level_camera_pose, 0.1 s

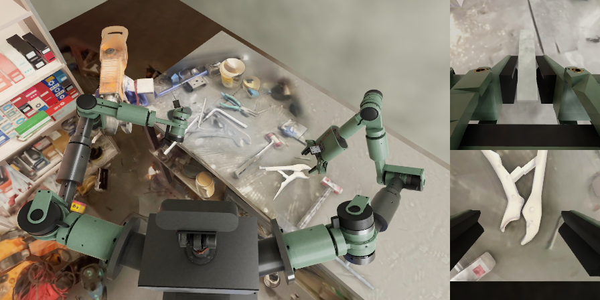R 354 990 499, -33 94 -6, -20 0 98, 73. L -195 1048 788, -18 77 61, 96 -1 29, 18. Camera 1072, 2 87 49, 100 -2 0
R589747375467594494480500598073 L451762447482577561596499529018

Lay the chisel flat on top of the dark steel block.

R589747375467594494480500598075 L452754449486577562598499522006
